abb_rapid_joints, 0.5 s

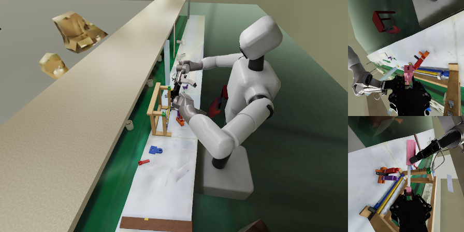R joints 46 52 -53 -97 -7 -31 50, 438 -59 178, 16 80 -58, 44 47 76, 16. L joints -95 51 105 -109 35 -40 -17, 357 9 199, 2 -69 -72, 37 68 -64, 22. Camera 303 798 906, 10 -70 -71, -99 -15 0
T_ROB_R: MoveAbsJ [46.1,51.8,-52.9,-96.6,-6.9,-31.0,49.7], vmax, fine, tool0;
T_ROB_R: g_MoveTo 15.7;
T_ROB_L: MoveAbsJ [-94.7,50.8,104.9,-109.0,34.7,-40.3,-16.7], vmax, fine, tool0;
T_ROB_L: g_MoveTo 21.7;

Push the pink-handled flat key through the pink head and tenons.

T_ROB_R: MoveAbsJ [46.8,51.2,-53.0,-93.9,-6.6,-32.8,50.1], vmax, fine, tool0;
T_ROB_R: g_MoveTo 0.0;
T_ROB_L: g_MoveTo 0.0;
